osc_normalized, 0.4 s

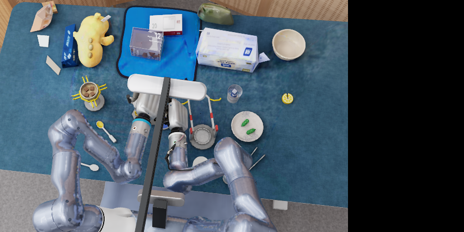R 416 79 106, 25 95 -19, 97 -25 0, 15, tips -14 103 112, -32 119 135, -27 82 75, -44 82 67, -61 88 57. L 425 102 134, 16 -7 -98, 91 -37 18, 15, tips 29 97 108, 58 118 132, 54 83 87, 90 89 99, 80 91 59. Camera -82 -48 1505, 32 3 -95, 11 -99 0

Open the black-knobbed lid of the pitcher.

[-0.003, 0.002, 0.000, 0.000, 0.000, 0.000, 1.00, 0.000, 0.000, 0.000, 0.000, 0.000, 0.000, 0.000, 0.000, 0.000, 0.000, 0.000, 0.000, 0.000, 0.000, 0.000, 0.013, 0.026, 0.052, -0.284, 0.115, 0.006, 1.00, 0.000, 0.000, 0.000, 0.000, 0.000, 0.000, 0.000, 0.000, 0.000, 0.000, 0.000, 0.000, 0.000, 0.000, 0.000]
